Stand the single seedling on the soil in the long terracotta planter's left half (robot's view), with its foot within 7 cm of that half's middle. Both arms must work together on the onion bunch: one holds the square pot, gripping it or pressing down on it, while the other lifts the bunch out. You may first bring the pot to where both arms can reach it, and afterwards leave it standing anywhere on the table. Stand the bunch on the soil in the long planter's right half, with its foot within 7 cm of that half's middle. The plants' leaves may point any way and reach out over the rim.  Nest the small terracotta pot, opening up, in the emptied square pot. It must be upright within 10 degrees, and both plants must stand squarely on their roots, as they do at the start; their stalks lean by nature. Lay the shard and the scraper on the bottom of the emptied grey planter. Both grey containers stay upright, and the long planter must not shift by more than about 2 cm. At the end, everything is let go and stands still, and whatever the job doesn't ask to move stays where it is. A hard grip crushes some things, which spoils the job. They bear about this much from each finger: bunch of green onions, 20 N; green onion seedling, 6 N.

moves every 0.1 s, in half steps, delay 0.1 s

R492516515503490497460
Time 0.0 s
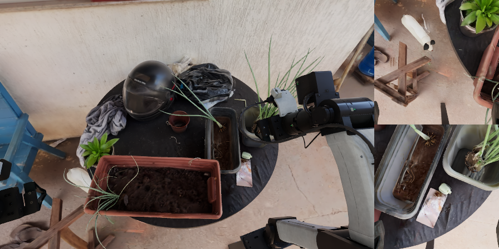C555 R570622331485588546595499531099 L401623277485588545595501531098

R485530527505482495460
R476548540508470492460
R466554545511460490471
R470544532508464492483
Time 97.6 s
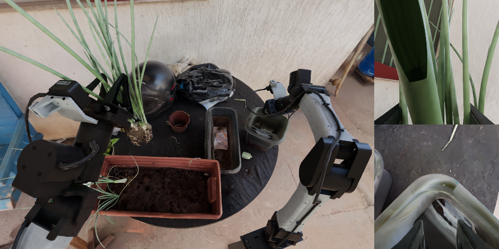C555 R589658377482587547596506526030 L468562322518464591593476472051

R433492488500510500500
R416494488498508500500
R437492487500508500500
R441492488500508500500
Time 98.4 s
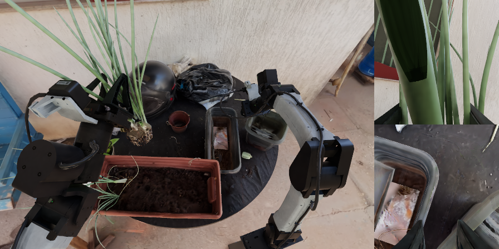C555 R568659376484589543597505525030 L468562322518464591593476472051

R435498495498510500500
R420502497498510500500
R438502500498508501500
R442508501498510500500
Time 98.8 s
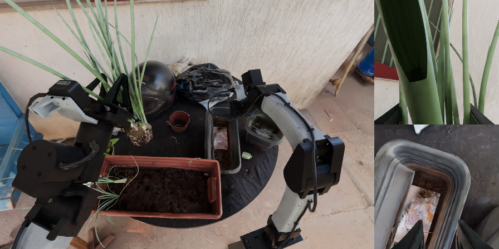C555 R555659375484589542597505525030 L468562322518464591593476472051

R436510503498510500500
R421510504499508498500
R438508500498506500500
R442510502500508498500
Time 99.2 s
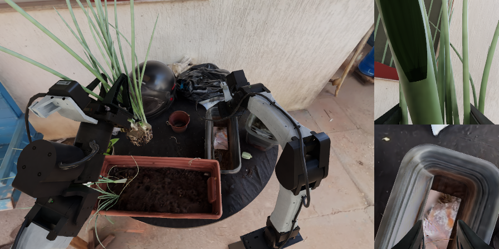C555 R544661376485590541597505525030 L468562322518464591593476472051

R437510505500510498500
R422514506501510496500
R440512500500508498500
R442514502500508498500
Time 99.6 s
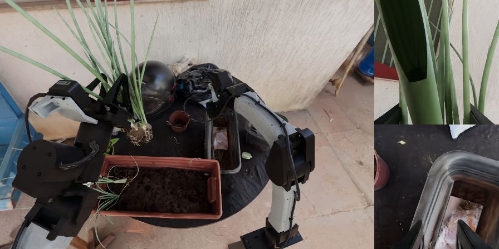C555 R533663377487590541597503524030 L468562322518464591593476472051

R438512508503508497500
R425518513503508497500
R442516502501506496500
R446516503500508498500
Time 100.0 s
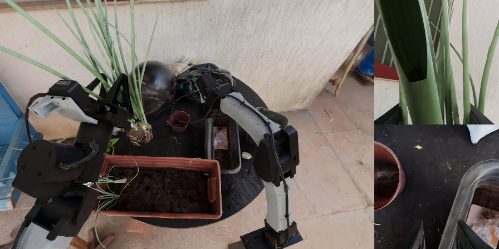C555 R522666378488591541597502524030 L468562322518464591593476472051

R451510507500510498500
R448512510502508499500
R448516504502506499500
R459514500500506498500
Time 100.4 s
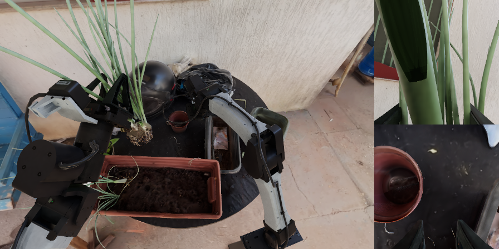C555 R514668379490591540597501523030 L468562322518464591593476472051

R472514504500506498500
R482514506502506499500
R488516505502506499500
R486516505
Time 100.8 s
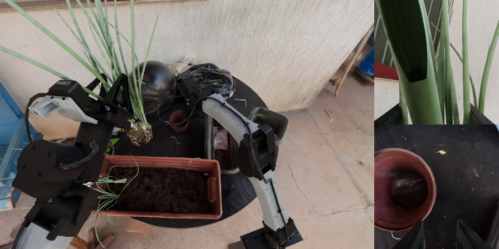C555 R510670380491591540597500522030 L468562322518464591593476472051

R484516506
R482516508
R484514506
R486508505
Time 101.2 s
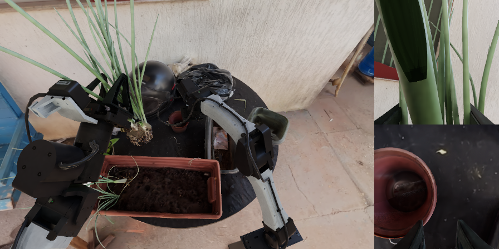C555 R510673381492591540598500522030 L468562322518464591593476472051

R487502503
R487498501
R487498501
R489500502
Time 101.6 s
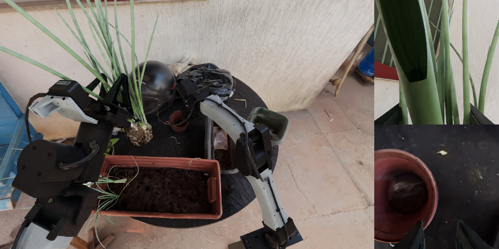C555 R509674381491591540598500522030 L468562322518464591593476472051

R489500502
R492502500
R496502499
hold
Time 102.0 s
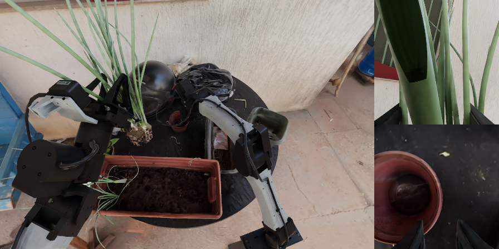C555 R508674382492591541598500521030 L468562322518464591593476472051

hold
hold
R499516506
R495528511
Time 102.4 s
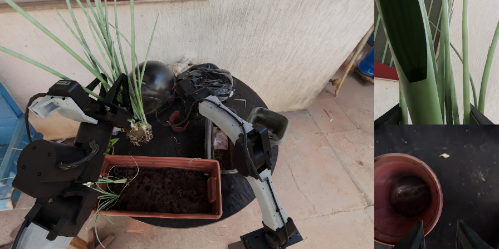C555 R508674382492590542598500520030 L468562322518464591593476472051

R494536515
R497532514
R497518514
R497506514
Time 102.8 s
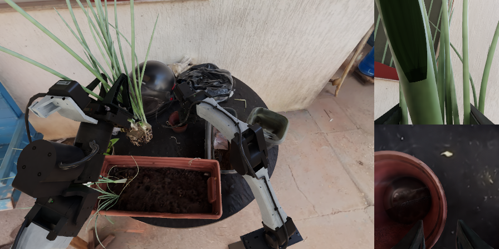C555 R507680383493591540598499520030 L468562322518464591593476472051

R498504516
R501508515
R501512515
R501512513
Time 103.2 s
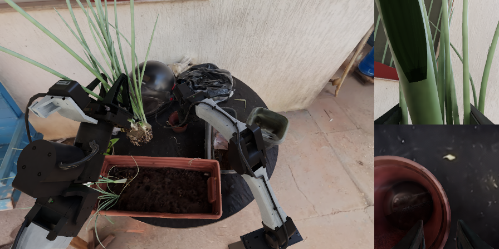C555 R506682384492591541598499520030 L468562322518464591593476472051

R502508511
R502500509
R502496507
R502496507
